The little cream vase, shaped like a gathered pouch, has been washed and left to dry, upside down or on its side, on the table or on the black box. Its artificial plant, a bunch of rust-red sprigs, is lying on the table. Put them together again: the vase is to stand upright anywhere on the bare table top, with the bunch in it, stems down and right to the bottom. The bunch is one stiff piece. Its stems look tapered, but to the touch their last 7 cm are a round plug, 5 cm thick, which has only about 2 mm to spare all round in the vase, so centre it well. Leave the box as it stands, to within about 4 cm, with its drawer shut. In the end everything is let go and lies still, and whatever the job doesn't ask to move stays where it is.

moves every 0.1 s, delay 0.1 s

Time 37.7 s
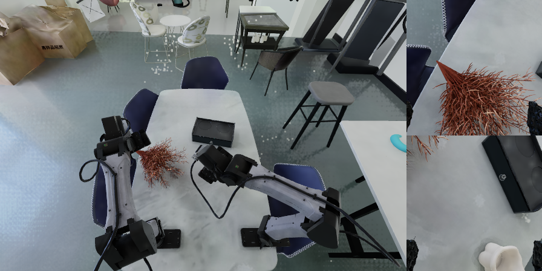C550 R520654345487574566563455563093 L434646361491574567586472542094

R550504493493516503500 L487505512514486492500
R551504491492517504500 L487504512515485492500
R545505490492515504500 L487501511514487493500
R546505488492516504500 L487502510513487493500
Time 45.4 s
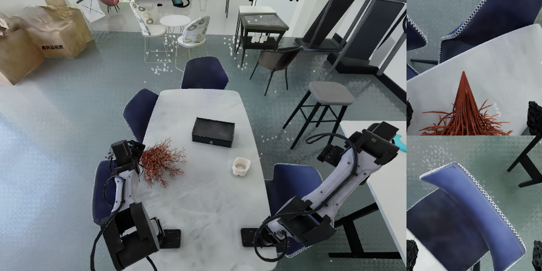C550 R630633325535589529568497427093 L423673368479562576540435564094

L502512519505499494500
L510508517505501497500
L515507513503503498500
L517508509501504498500
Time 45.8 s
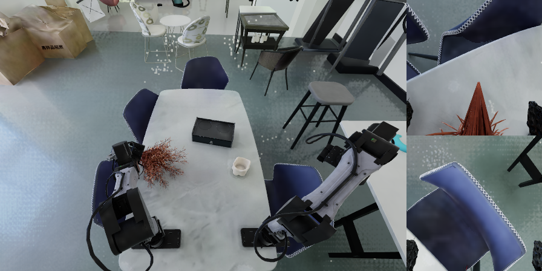C550 R630633325535589529568497427093 L423679371482562576535432564094

L514507506501503499500
L511507504500502499500
L510506504
L509505504500502499500
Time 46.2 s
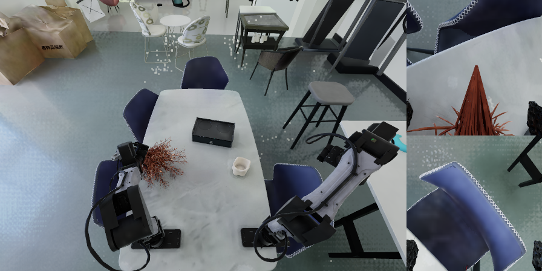C550 R630633325535589529568497427093 L427682372484563576536432564094

L508504503
L508506502499502499500
L509506502498503500500
L508505502498503500500
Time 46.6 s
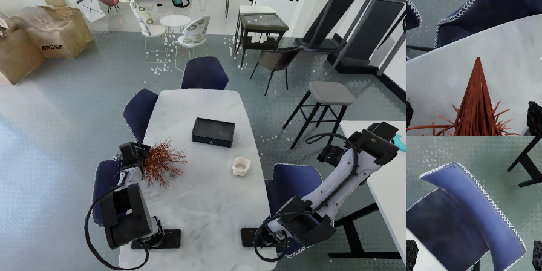C550 R630633325535589529568497427093 L428683373486563576536432564094

L507504501499502500460
L505502501499502500460
L505501501499501500460
L504501501499501500460
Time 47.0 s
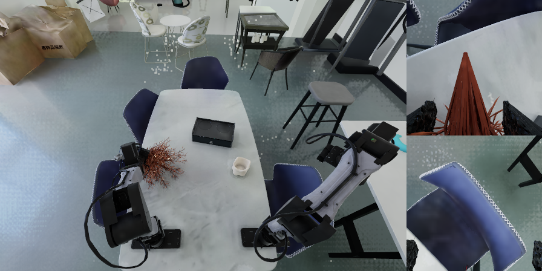C550 R630633325535589529568497427093 L429684373486564576536432564047

L504501500499501500460
L504501500499502500460
L504501500499502500460
L504501500499502500460
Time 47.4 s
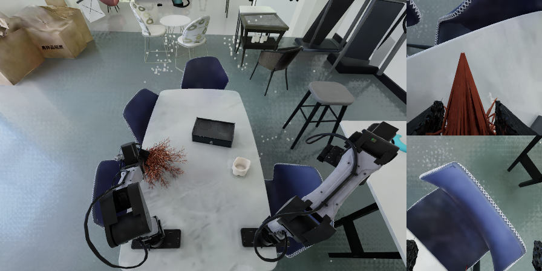C550 R630633325535589529568497427093 L429684373486564576536432564043

L504501500
L504501500
L504501500
L504501500
L503501500
L502501500
hold
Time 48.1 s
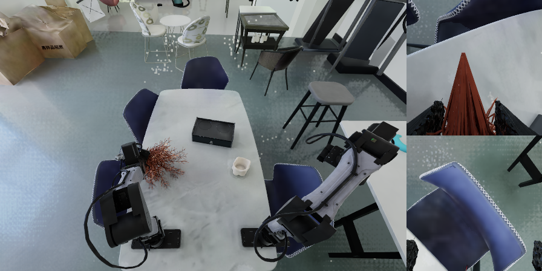C550 R630633325535589529568497427093 L429684373486564576537432564043

hold
L504496492494500497490
L507490485489500495490
L519484482485500489490
L531479481484500484490
L542483481483500481490
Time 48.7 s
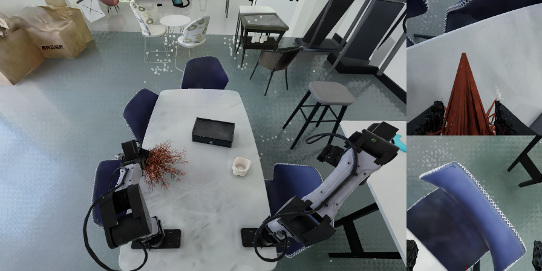C550 R630633325535589529568497427093 L433682370492574567534439571043

L547489479483501479490
L535494481487500483490
L536493484487500483490
L539488489488501484490
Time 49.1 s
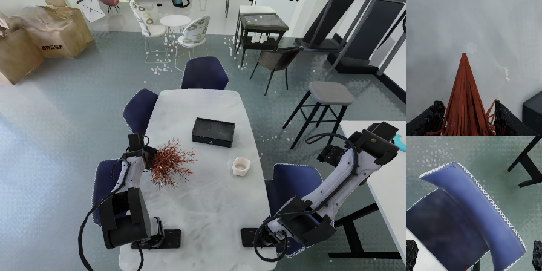C550 R630633325535589529568497427093 L444682366504583555527446580043

L540485495490502485490
L542488495489503484490
L544491492486503483490
L542491492487502484490
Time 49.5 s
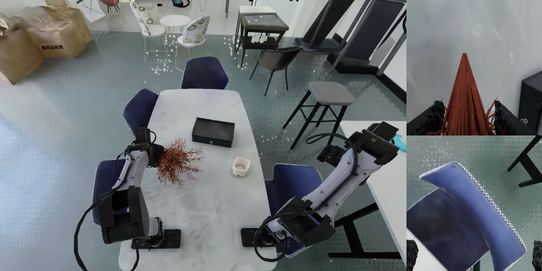C550 R630633325535589529568497427093 L457679366516587547526450583043

L544489492487502483490
L546489491486502483490
L544489491486502484490
L546489491485502484490
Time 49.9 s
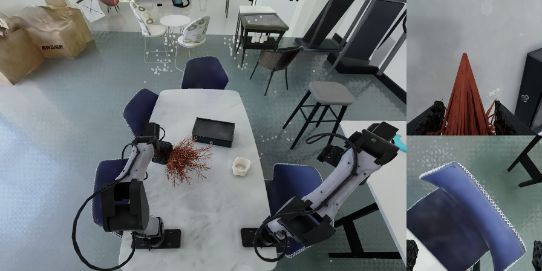C550 R630633325535589529568497427093 L470677367529588537525456586042

L546488490484502483490
L545489491484502484490
L547488490483502484490
L548488490483503484490
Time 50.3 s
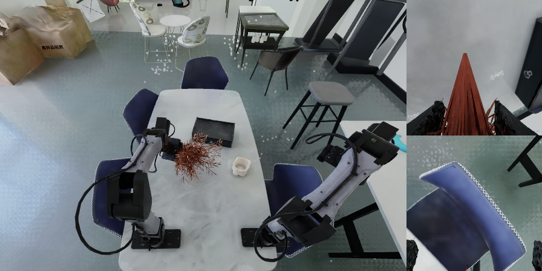C550 R630633325535589529568497427093 L483676367541588526525462589042

L547488490483503484490
L547489490483503485490
L548489490482502485490
L546488490483502486490
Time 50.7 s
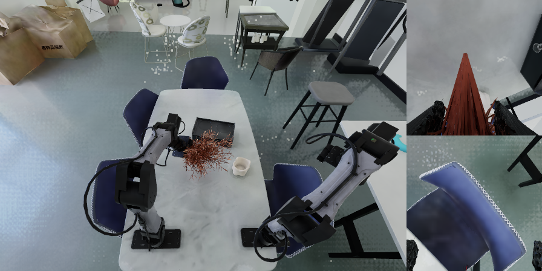C550 R630633325535589529568497427093 L498675367551585513527470591042

L547489490482502486490
L547489490482503486490
L541489491483502487490
L541490490482502488490
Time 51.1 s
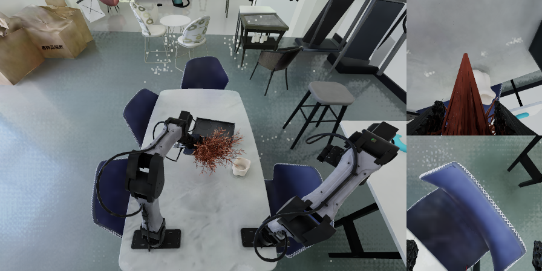C550 R630633325535589529568497427093 L512674368560580501530476592042

L543489489482502488490
L535489490484502489490
L537491488483502489490
L538491489482502489490
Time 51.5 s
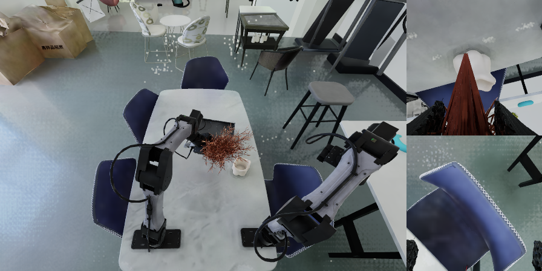C550 R630633325535589529568497427093 L523674368566575491532482593042

L543491490481503488490
L544491489481504488490
L540490488481503489490
L534489488482502490490
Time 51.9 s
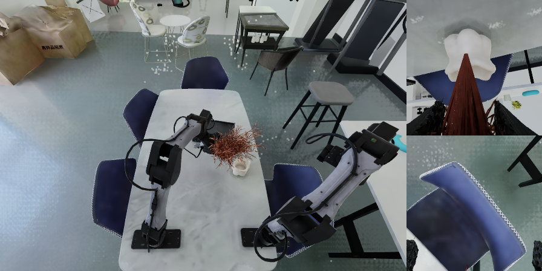C550 R630633325535589529568497427093 L537675369571568481536488592042

L524489488484501491490
L519490489485501492490
L517491490486501493490
L517491492487501494490
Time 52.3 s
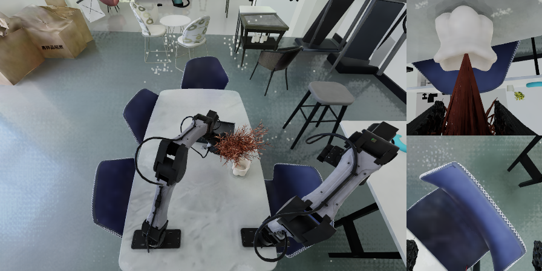C550 R630633325535589529568497427093 L543675368575562476538491592042

L515491490488501495490
L512492490489501496490
L510493492490500496490
L509495493490500497490
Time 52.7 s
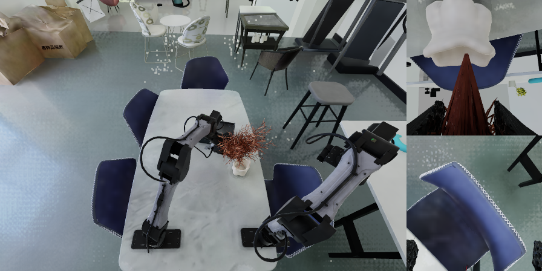C550 R630633325535589529568497427093 L547675368575560473539492592042

L509496494491501497490
L511496495492501497490
L508494494492501497490
L505493492491500497490
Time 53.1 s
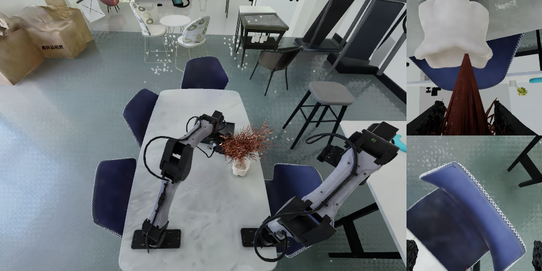C550 R630633325535589529568497427093 L550676368575560472540492591042

L502492493491500497490
L502492493491500497490
L501492493491500498490
L501493493491500498490
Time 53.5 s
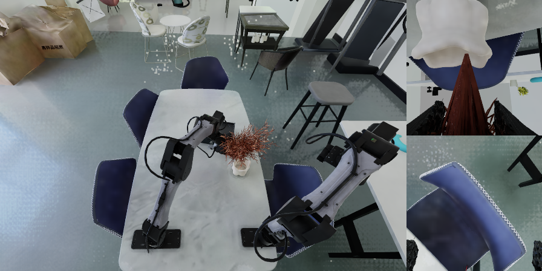C550 R630633325535589529568497427093 L550676369575559472541492591042

L501493492491499498490
L501493492491499498490
L500493492491500498490
L500493492491500498490
L501493492491500498490
L501493492491500498490
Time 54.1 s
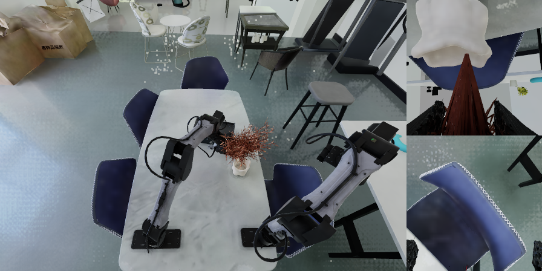C550 R630633325535589529568497427093 L550676369575559472540492591042

L501493492492500498490
L501494492492500498490
L501494492491500498490
L501494492491500498490
L501494492492500498490
L501494492492500498490
L501493492492500498490
L501493492492500498490
L501493492492500498490
L501494492492500498490
L501493492492500498490
L501494493492500498490
L501494494493500498490
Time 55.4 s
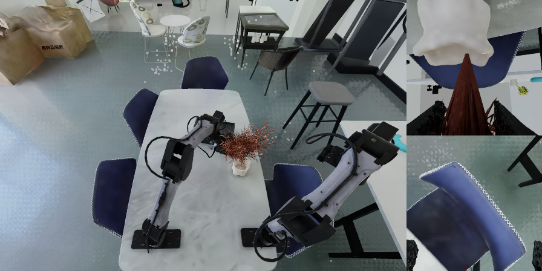C550 R630633325535589529568497427093 L550675368576559471541493591042

L501495495493499498490
L501496495494499498490
L500496495494499498490
L500496495494500498490
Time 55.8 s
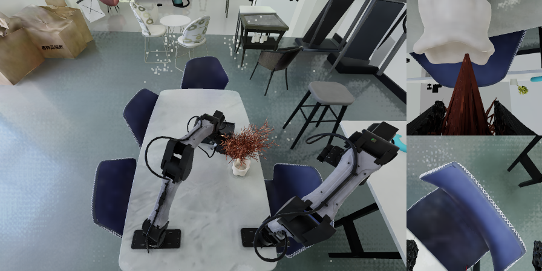C550 R630633325535589529568497427093 L550675368576558470540494591042

L500496495494500498490
L500496495494500498490
L500496495494500499490
L500496495494500499490
L500497496495499499490
L500497497496499499490
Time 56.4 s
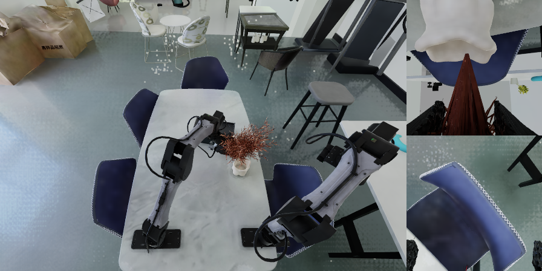C550 R630633325535589529568497427093 L550675367576557469541495591042

L500497497496499499490
L500497497496500499490
L500497497496500499490
L500497497496500499490
L500497497496500499490
L500497497497500499490
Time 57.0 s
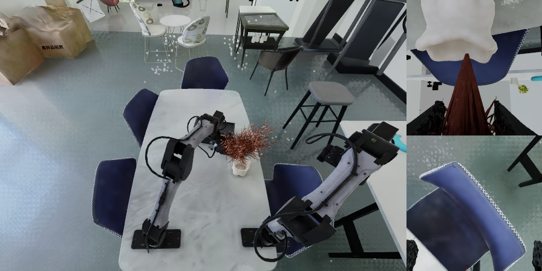C550 R630633325535589529568497427093 L551675367576557469540496591042

L500498498497499499490
L500498498
hold
hold
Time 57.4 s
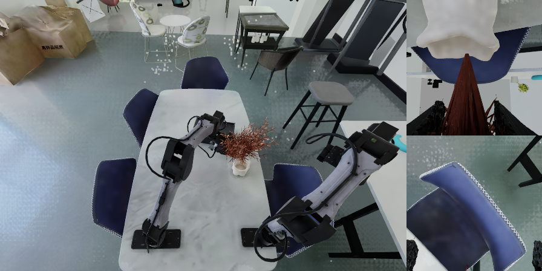C550 R630633325535589529568497427093 L551674367577556468540497591042

hold
L505500496499501500490
L510502492500503500490
L515503489500504499490
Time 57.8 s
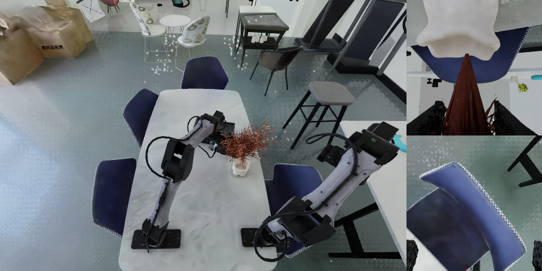C550 R630633325535589529568497427093 L551674366576556467541498591042

L518504488500505499490
L519506489500505499490
L519506492501505499490
L516506494501504499490
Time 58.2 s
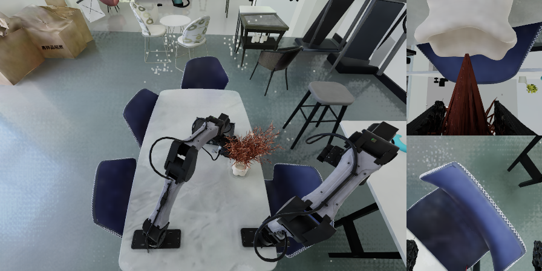C550 R630633325535589529568497427093 L557676362574555462546499589042

L514505495501503499490
L510506497501502500490
L509507499501502500490
L508508501
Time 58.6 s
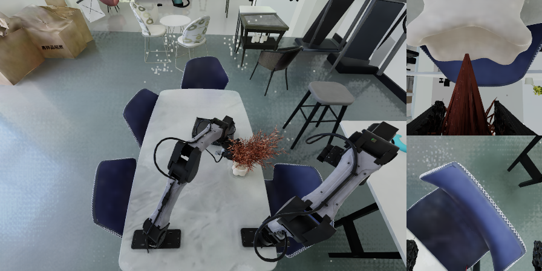C550 R630633325535589529568497427093 L560678359573555460548500587042

L508509502500501500490
L508508501
L508508500501502500490
L508509499
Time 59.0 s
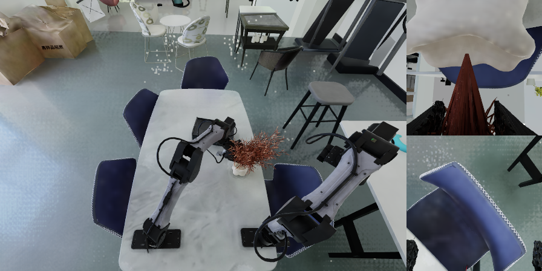C550 R630633325535589529568497427093 L561680359573555458549501587042

L508510499
L507511498500502500490
L507511499
L505510500498501497490
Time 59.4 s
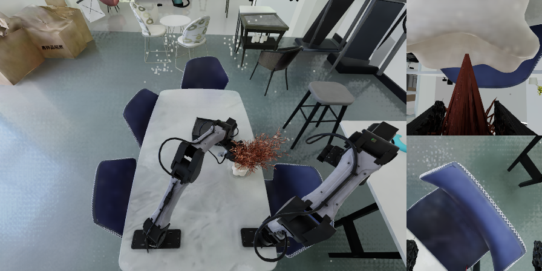C550 R630633325535589529568497427093 L563680358573553457551501586042

L502510501497501495490
L501509503496500493490
L499509503495500491490
L499509503495500490490
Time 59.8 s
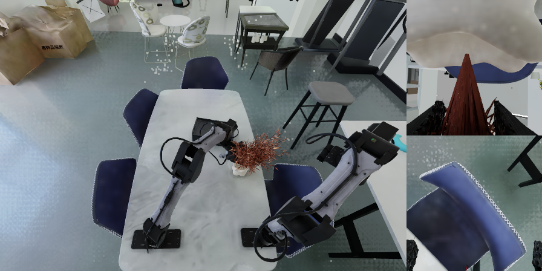C550 R630633325535589529568497427093 L565680357575547454552501586042

L497509505494499490490
L495512506494499491490
L495513506495499491490
L494515506495499491490
